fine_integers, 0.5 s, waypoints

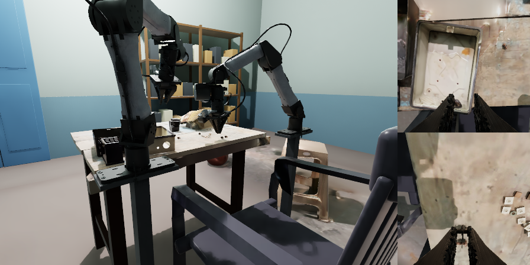R 162 -36 42, -1 -6 -100, 100 2 -2, 14. L 203 215 185, 36 -1 -93, -6 -100 -1, 22. Camera -519 575 245, 78 -58 -23, -59 -81 0
16171,-3634,4216,21776,22209,-796,1414,20309,21513,18502,-30845,968,-5795,2190

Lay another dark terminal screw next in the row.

15895,-2995,5288,21741,22540,-155,0,20353,21516,18530,-30870,1079,-5749,2088
